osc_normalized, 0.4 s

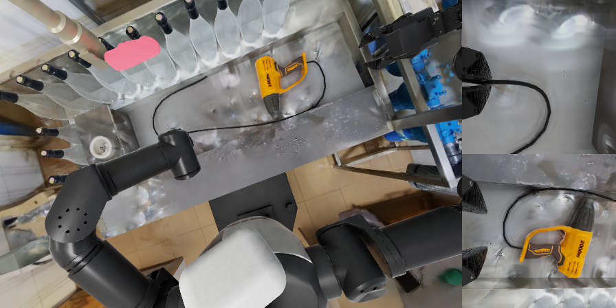R 453 -504 290, 22 23 -95, 97 9 24, 41. L 468 164 71, 34 27 -90, 94 -7 33, 5. Camera 287 -98 921, 4 8 -100, -33 -94 -9

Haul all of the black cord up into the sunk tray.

[0.000, 0.000, 0.000, 0.000, 0.000, 0.000, 0.09, 0.005, 0.038, -0.070, 0.015, 0.019, -0.006, 1.00]
